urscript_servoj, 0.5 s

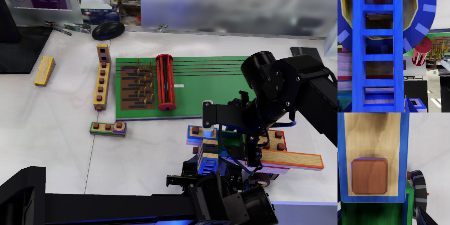R joints 21 102 91 -72 -14 -69, 319 -137 133, 1 26 -96, 100 1 1, 64. L joints -74 115 87 -33 -59 123, 275 -86 131, 87 1 -49, -1 100 1, 44. Camera -10 8 700, 57 0 -82, 7 -100 5
servoj([0.3599, 1.7735, 1.5941, -1.2543, -0.2361, -1.1969]) # right
rq_move(69) # right
servoj([-1.2888, 2.0061, 1.5152, -0.5821, -1.0330, 2.1451]) # left
rq_move(129) # left

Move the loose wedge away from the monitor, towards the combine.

servoj([0.3563, 1.7698, 1.5949, -1.2668, -0.2589, -1.1962]) # right
rq_move(66) # right
servoj([-1.3382, 1.9893, 1.5398, -0.7042, -1.0379, 2.0588]) # left
rq_move(126) # left
